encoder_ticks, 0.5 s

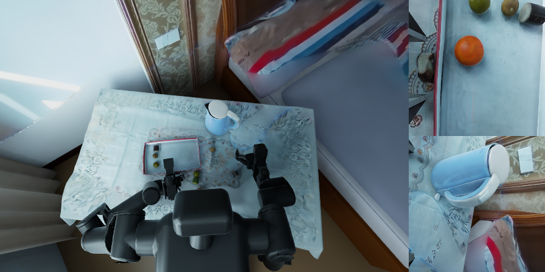R joints 21 -9 -9 -161 -19 79 0, 365 -222 220, 82 13 -55, 15 -99 -1, 107. L joints 4 49 -43 -131 90 23 78, 259 156 32, 38 5 -92, 13 -99 0, 64. Camera 64 -15 1219, 34 0 -94, -2 -100 -1
2285,1950,1941,216,1836,2946,2043,107,2089,2608,1555,556,3077,2306,2937,64

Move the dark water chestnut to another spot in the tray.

2285,1950,1941,216,1836,2946,2043,107,2080,2599,1551,582,3070,2311,2919,57
